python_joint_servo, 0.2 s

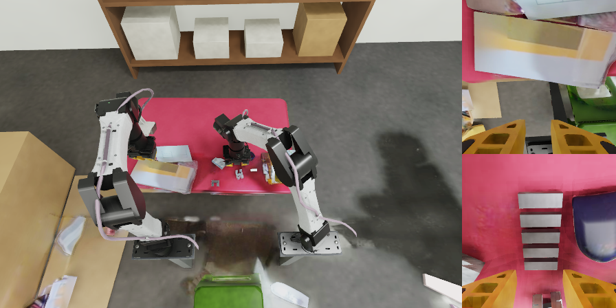R joints 38 123 90 -58 0 37, 312 -10 20, -2 -2 -100, 2 -100 2, 34. L joints 10 89 83 -84 1 15, 260 297 180, -1 -1 -100, -8 -100 1, 17. Camera -151 13 910, 49 0 -87, -2 -100 -1
right.servo_j([0.657, 2.149, 1.563, -1.017, 0.008, 0.639])
right.gripper.move(0.034)
left.servo_j([0.177, 1.552, 1.442, -1.469, 0.010, 0.266])
left.gripper.move(0.017)

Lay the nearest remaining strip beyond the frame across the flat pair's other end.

right.servo_j([0.644, 2.179, 1.567, -1.018, 0.004, 0.643])
